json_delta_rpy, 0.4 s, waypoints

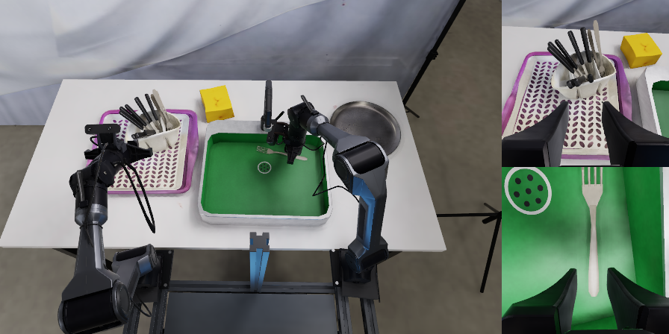R 378 -150 62, 8 -2 -100, 96 -27 8, 30. L 289 330 259, 78 2 -62, 1 -100 -1, 34. Camera -170 3 974, 47 -1 -88, -2 -100 0

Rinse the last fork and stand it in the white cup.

{"right": {"position": {"x": 0.5, "y": 2.2, "z": -2.4}, "rotation": {"roll": -0.3, "pitch": 0.1, "yaw": 0.7}}, "left": {"position": {"x": 0.0, "y": -0.2, "z": 3.4}, "rotation": {"roll": -0.6, "pitch": -0.4, "yaw": 0.2}}}
